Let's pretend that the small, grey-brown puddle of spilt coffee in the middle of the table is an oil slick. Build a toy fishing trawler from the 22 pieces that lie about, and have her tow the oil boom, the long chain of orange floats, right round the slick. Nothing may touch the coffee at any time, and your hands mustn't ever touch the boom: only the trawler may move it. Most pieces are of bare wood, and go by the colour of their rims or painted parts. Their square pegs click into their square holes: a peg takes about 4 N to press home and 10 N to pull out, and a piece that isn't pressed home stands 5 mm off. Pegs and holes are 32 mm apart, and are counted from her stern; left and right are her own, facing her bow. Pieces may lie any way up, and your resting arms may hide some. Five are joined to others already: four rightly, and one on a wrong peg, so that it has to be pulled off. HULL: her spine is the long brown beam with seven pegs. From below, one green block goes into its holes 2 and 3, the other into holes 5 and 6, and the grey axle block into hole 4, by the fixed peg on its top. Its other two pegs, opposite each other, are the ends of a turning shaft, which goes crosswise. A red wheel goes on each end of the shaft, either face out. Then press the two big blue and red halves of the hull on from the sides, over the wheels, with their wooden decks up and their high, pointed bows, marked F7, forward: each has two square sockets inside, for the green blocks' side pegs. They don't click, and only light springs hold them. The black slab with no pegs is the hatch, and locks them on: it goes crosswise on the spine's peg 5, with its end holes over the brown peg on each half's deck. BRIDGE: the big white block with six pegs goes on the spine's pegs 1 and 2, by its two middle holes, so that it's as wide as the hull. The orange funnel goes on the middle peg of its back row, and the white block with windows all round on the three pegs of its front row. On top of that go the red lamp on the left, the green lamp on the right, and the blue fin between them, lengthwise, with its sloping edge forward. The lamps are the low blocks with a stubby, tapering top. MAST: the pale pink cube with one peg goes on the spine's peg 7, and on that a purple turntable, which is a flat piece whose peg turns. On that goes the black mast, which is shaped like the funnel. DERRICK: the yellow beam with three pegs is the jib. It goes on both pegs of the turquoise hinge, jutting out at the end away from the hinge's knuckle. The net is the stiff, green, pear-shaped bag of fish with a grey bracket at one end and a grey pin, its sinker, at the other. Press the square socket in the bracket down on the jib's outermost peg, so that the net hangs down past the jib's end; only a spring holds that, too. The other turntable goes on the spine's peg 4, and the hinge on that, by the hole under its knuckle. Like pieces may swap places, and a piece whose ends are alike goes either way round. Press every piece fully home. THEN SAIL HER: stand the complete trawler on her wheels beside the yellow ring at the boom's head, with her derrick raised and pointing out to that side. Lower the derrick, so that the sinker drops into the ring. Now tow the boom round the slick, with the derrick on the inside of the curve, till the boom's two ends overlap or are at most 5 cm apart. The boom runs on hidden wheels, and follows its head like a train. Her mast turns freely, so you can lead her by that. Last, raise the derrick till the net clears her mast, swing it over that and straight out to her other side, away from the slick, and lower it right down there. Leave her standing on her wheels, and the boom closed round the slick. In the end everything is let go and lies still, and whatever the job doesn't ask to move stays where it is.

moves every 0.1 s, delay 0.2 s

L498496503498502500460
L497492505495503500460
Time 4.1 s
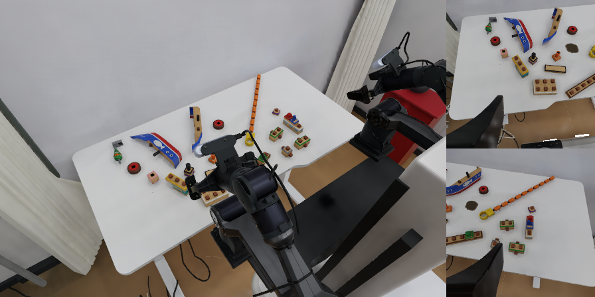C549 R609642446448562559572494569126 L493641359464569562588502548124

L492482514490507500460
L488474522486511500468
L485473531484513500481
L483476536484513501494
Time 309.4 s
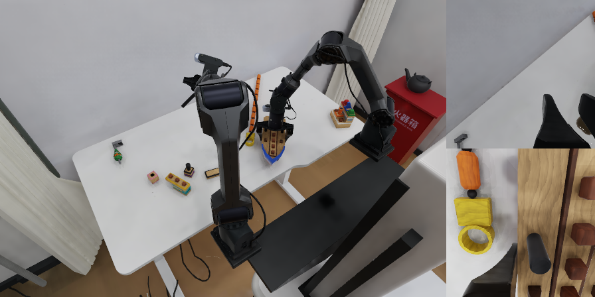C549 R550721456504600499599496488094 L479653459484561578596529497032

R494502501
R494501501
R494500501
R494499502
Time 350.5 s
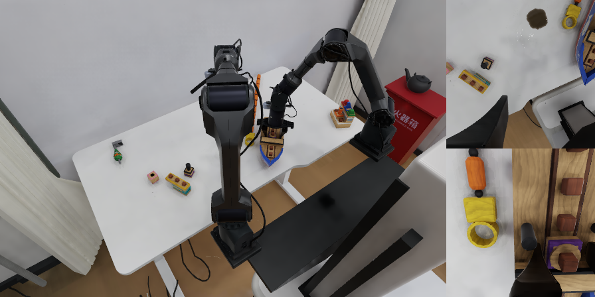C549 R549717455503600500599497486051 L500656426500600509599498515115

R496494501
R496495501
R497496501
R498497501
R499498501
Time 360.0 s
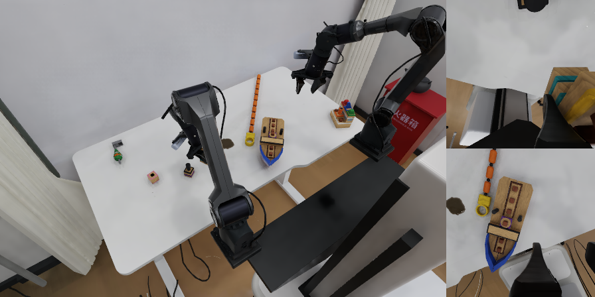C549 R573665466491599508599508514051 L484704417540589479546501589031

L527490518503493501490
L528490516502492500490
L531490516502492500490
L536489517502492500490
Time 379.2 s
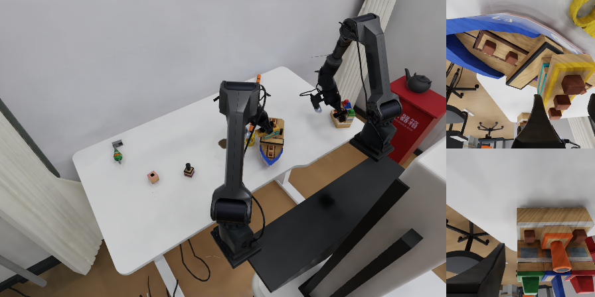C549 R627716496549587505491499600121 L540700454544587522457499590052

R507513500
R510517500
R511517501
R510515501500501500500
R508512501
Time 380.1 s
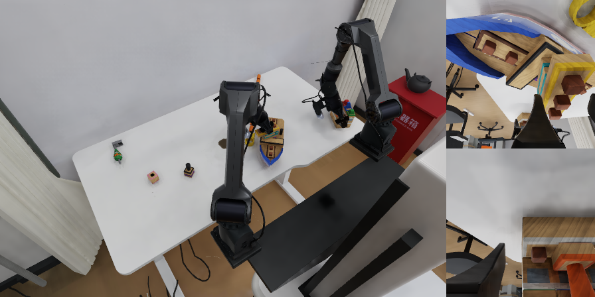C549 R631725495549587504490501599121 L540700454544587522457499590052

R505507504
R503505504
R502502505
R501500505
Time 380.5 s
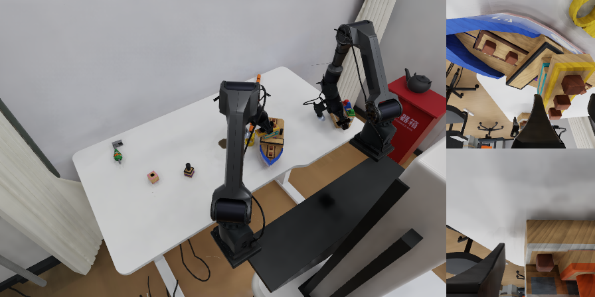C549 R633727494550587504490501599121 L540700454544587522457499590052

R500500505
R500500505
R500499505501501501460
R500499504501501501460
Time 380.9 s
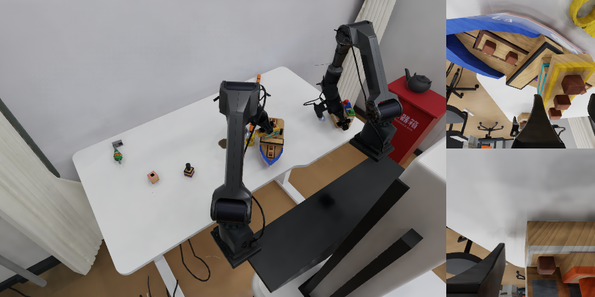C549 R633728494550587504490501599121 L540700454544587522457499590052

R500500503500501500460
R500500501500501500460
R500499501500500500460
R500500501500500500460
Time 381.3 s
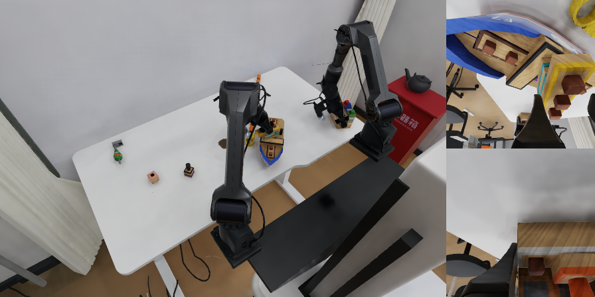C549 R633728495549587504491500600095 L540700454544587522457499590052

R501500501
R500500501
R500500501
hold
R501491500 L496493499501501500500
R501482500 L492486498502503501500
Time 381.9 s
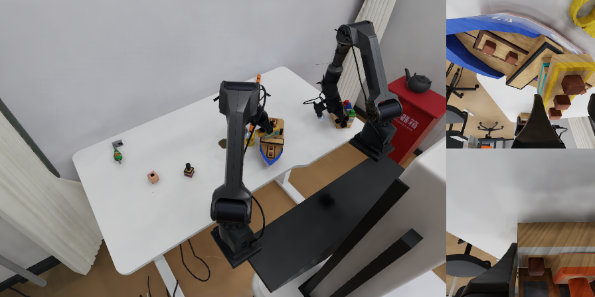C549 R633728495549587504491500600095 L540700454544587522457499590052

R497473501503507500490 L483470495505507503500
R493467502506513499490 L476459490507510505500
R492474499507517498490 L473458486507511506500
R492482497506517497490 L474462484506511506500
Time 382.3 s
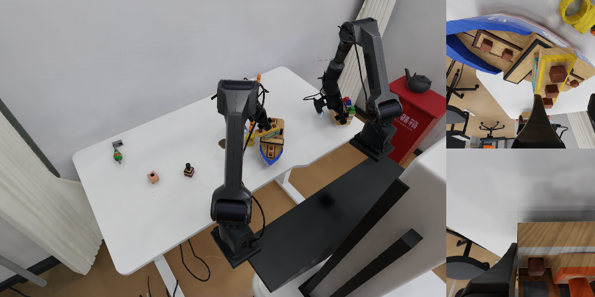C549 R632724497547588505491499600095 L538696454544587523459496591052

R491488499506516497490 L476467483505510506500
R488489501507517498490 L476470481504510507500
R487489500507518498490 L476470479504509507500
R488490499507517498490 L478474480504508507500
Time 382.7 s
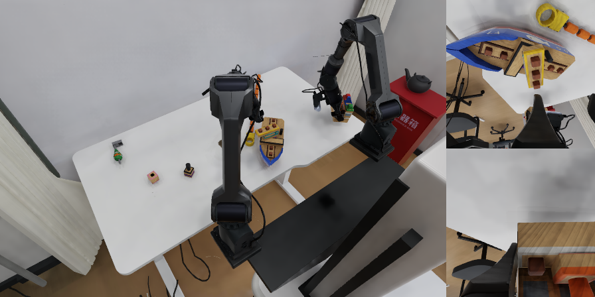C549 R629719498549587502511492599095 L528679451541587526471485595052

R485490498507520499490 L482479482503507506500
R481490498508522499490 L485484485502506505500
R477489497508525500490 L491492489501504503500
R474489495508525500490 L496498492500503502500
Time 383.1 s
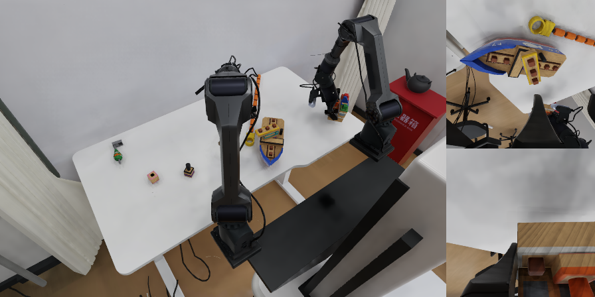C549 R625717498549587499530485594095 L521670446537589528480479596052

R472489493506526501490 L499502494
R470489492506526501490 L500502495
R468488491505526502490 L500502496
R466488489504526502490 L500502496
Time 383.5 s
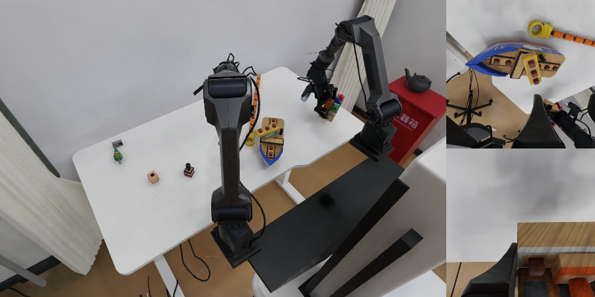C549 R616716498546589493554479581095 L520668445536589527482478596052

R463488487503526503490 L500501497
R461488486502526503490 L500501498
R459487485501526504490
R457486484500526504490
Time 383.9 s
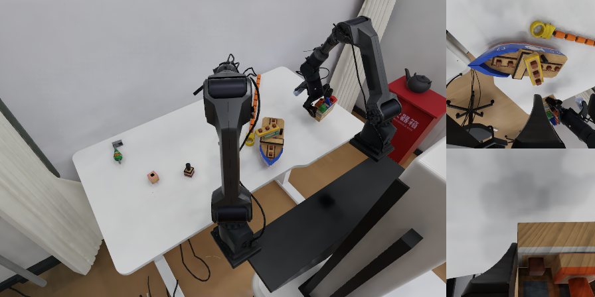C549 R605714496539591485575478562095 L520668444536589527483478596052

R470488486499518502490
R469487486498517502490
R465486484498518503490
R470487486498516503490
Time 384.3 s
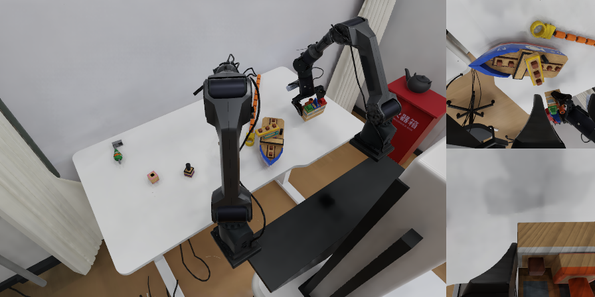C549 R593712492530593478589481542095 L520668444536589527483478596052

R467486484497516503490
R463484482496516504490
R465484483496516503490
R463483482495516504490
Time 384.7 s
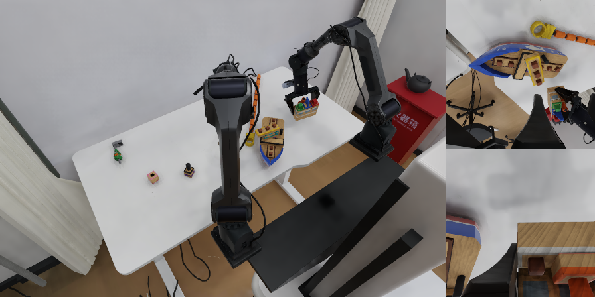C549 R584709489522593472595486526095 L520668444536589527483478596052

R461481481494516504490
R462481481494515504490
R461480479492515504490
R460479478491515505490
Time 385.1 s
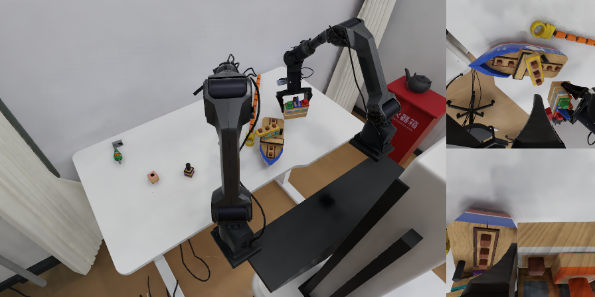C549 R572706486511593465599491509095 L520668444536589527483478596052

R461479478491514505490
R472484481493510503490
R478495483494507502490
R482504485494506501490
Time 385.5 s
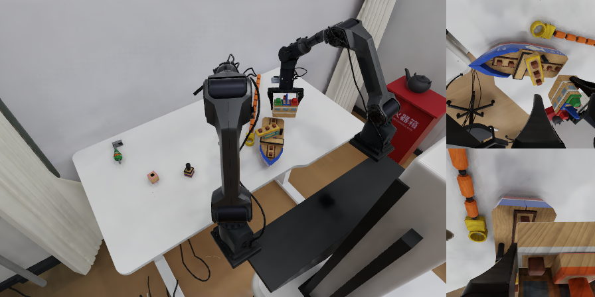C549 R560701481500591458600498494095 L520668444536589527483478596052

R483508486495506501490
R484509488495505501490
R486506490497504501490
R489505493498503501490
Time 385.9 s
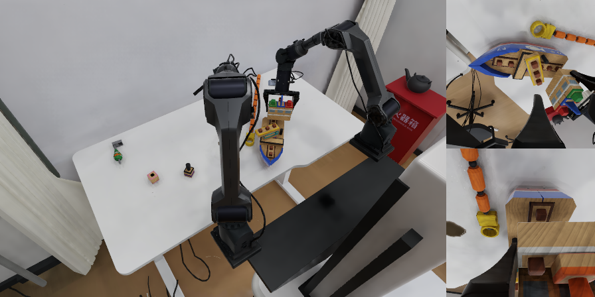C549 R556702479496589454599499489095 L520668444536589527483478596052

R492505494
R494506495
R495506495
R495506495
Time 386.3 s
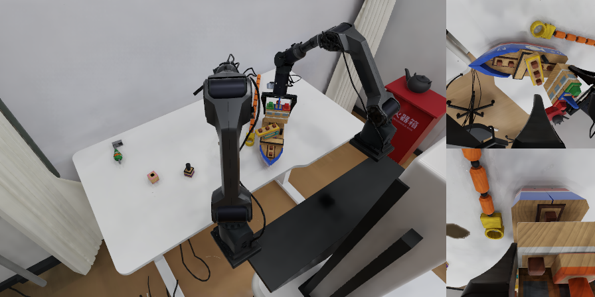C549 R553706477493588453599500486095 L520668444536589527483478596052

R495505495
R495502495
R495500495
R495498495
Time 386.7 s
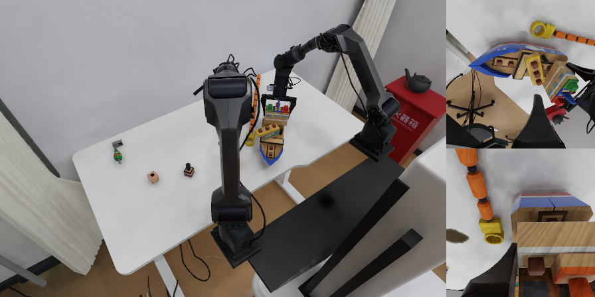C549 R553709477493588453599499485095 L520668444536589527483478596052

R495498494
R495497494
R495497495
R496498495
R498498497
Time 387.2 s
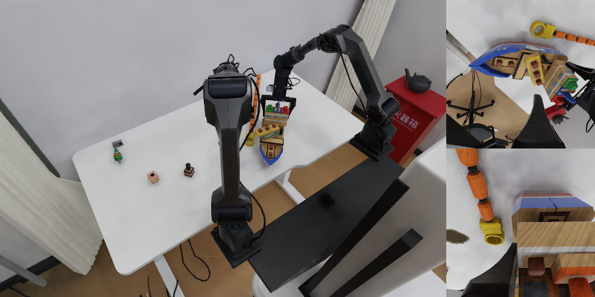C549 R553709477493588453599499485095 L520668444536589527483478596052

R499498498
hold
hold
hold
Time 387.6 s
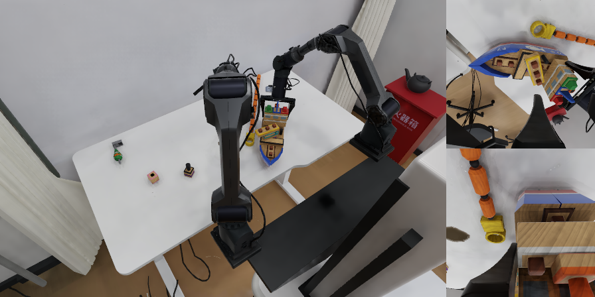C549 R552709476493588452599500485095 L520668444536589527483478596052

R500501500
R500503500500501501490
R500503500
R500503500
R501503500
R501503500
R502503500
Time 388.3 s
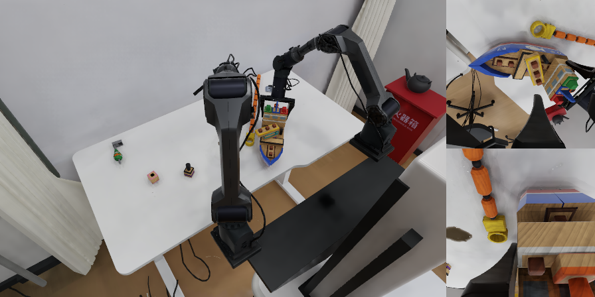C549 R551709476492588452599500484095 L520668444536589527483478596052

R501502499
R501502499
hold
hold
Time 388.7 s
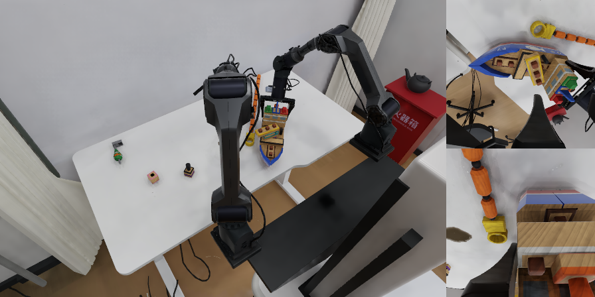C549 R551709476492588453599501484095 L520668444536589527483478596052

R499501500
R497500501
R498500501
R498499502
R498499502
R498500501
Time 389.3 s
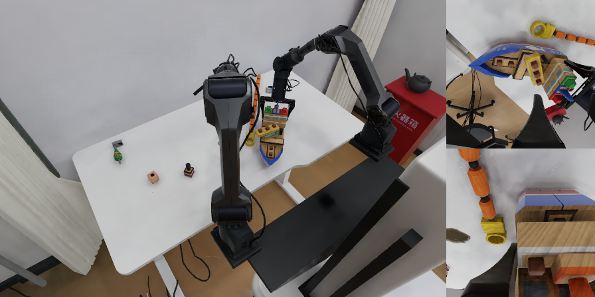C549 R552710476492587452599500484095 L520668444536589527483478596052

R498500502
R498501502
R497502502
R497503502
R498503502
R499502501
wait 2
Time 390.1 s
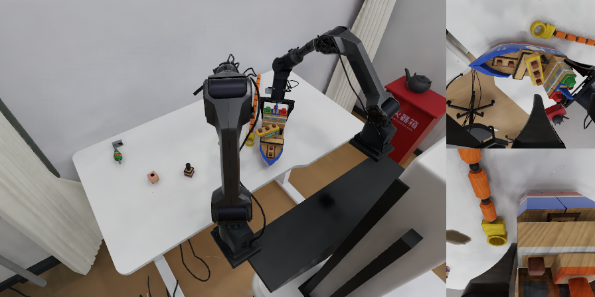C549 R551711476492587452599500484095 L520668444536589527483478596052

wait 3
R499502501
R500505502500499501490
R501509502
R502511502
R503510502501499500490
R504512501
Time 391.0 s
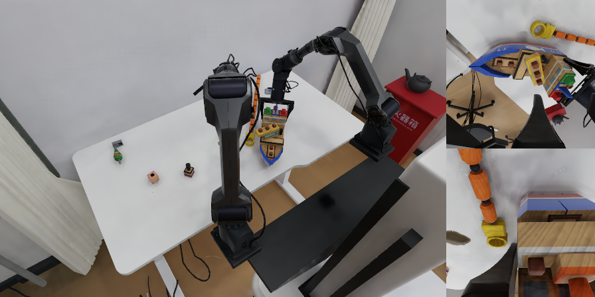C549 R551712476492587452599501485095 L520668444536589527483478596052

R505514501501500498490
R506516500
R506516500
R506515500
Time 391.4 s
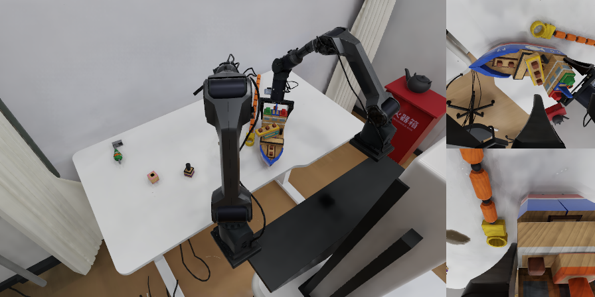C549 R551712476492587452599501486095 L520668444536589527483478596052

R506515500
R506514500
R506514500
R505513500
R504509500
R503506500
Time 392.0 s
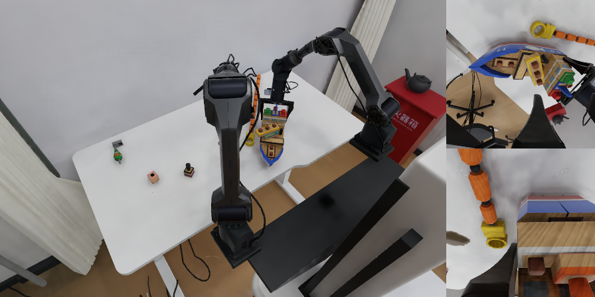C549 R551713476492587452599501486095 L520668444536589527483478596052

R503506500
R504506500
R504506500
R503506500
R503506500
R504506500
R504506500
R503506500
R504506500
R504506500
R504506500
R503506500
R501501500500500500490
R498495499499500501490
R499496499499500501521
R499497499499500500521
R499497500500500501517
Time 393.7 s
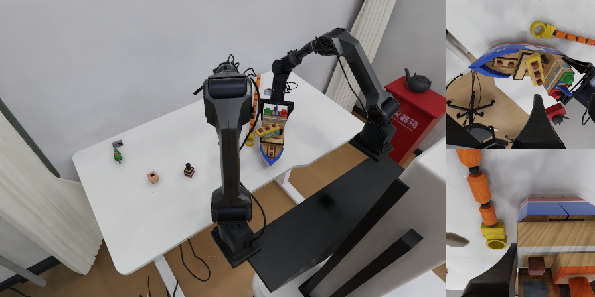C549 R551713476492587452599501485097 L520668444536589527483478596052

R499494499
R498493500
R499493499
R499493499
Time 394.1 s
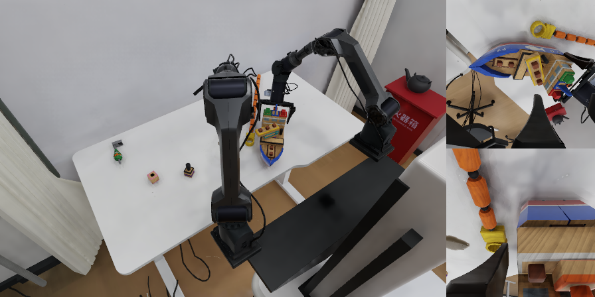C549 R551715476492588452599501485115 L520668444536589527483478596052

R500494499
R500495498
R501497498
R502499498
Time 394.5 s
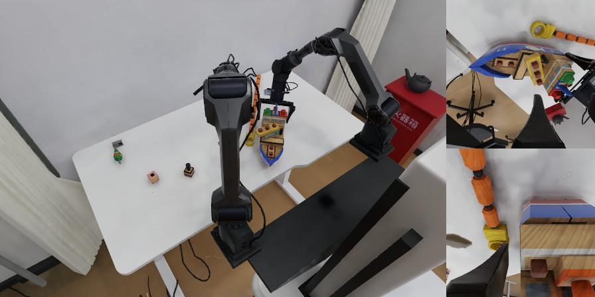C549 R550714477491588453599502485115 L520668444536589527483478596052

R501500499
R501500499
hold
hold
